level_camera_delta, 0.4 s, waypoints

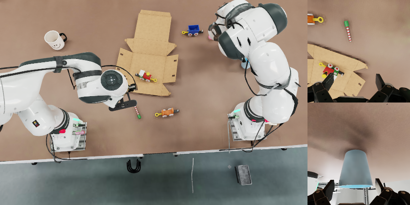R 570 1061 630, 59 60 -55, 68 0 73, 87. L -169 919 354, -6 96 25, -98 -1 -21, 89. Camera 1139, -1 95 31, 100 1 0

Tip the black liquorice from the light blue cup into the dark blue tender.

R512518490501499501501 L500500500500500500500
